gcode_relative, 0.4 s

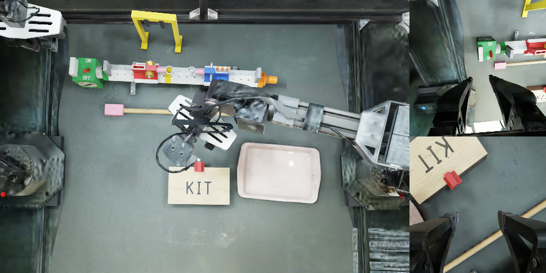R 77 16 124, -25 18 -95, 60 80 0, 46. L 260 336 223, 0 -1 -100, -5 -100 1, 27. Camera -1 4 897, 10 -1 -99, 0 -100 1

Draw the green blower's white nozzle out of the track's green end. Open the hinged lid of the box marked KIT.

T1 G91 G1 X-46.4 Y-0.7 Z1.6 A6.3 B12.6 C26.1 S45.9
T2 G91 G1 X0.0 Y0.1 Z-0.5 A0.0 B0.0 C0.0 S26.9
